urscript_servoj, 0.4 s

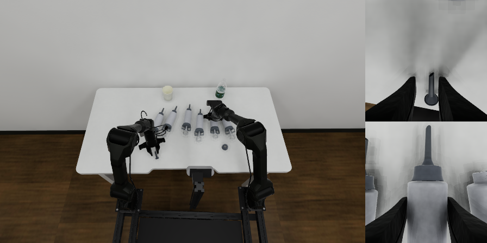R joints 23 127 -85 -15 35 31, 458 -154 28, 32 -1 -95, 1 -100 1, 43. L joints -13 113 -58 -11 54 -27, 249 201 17, -31 -8 -95, 33 -94 -3, 27. Camera -164 45 1079, 50 -1 -87, -1 -100 0
servoj([0.4058, 2.2210, -1.4863, -0.2635, 0.6175, 0.5484]) # right
rq_move(140) # right
servoj([-0.2334, 1.9776, -1.0073, -0.1923, 0.9403, -0.4774]) # left
rq_move(183) # left

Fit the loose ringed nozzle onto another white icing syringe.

servoj([0.4016, 2.2462, -1.5195, -0.2275, 0.6403, 0.5161]) # right
rq_move(174) # right
servoj([-0.2317, 1.9842, -0.9917, -0.2135, 0.9091, -0.4551]) # left
rq_move(186) # left
